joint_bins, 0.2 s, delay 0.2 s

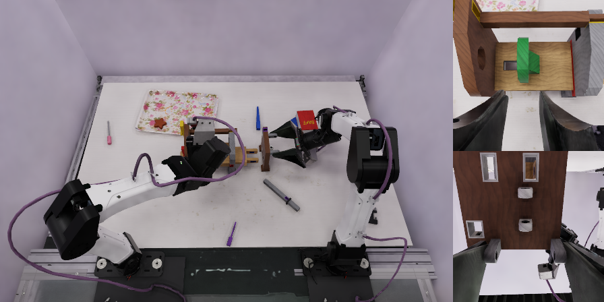R joints 0 116 76 -54 -59 87, 356 -145 114, -2 86 -51, -100 -2 1, 76. L joints -53 82 56 -19 -45 -35, 299 87 156, 87 2 -50, 3 -100 0, 36. Camera -189 24 952, 53 -1 -85, 0 -100 0

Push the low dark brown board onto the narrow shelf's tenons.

128 128 128 128 128 128 105 128 128 128 128 128 128 106
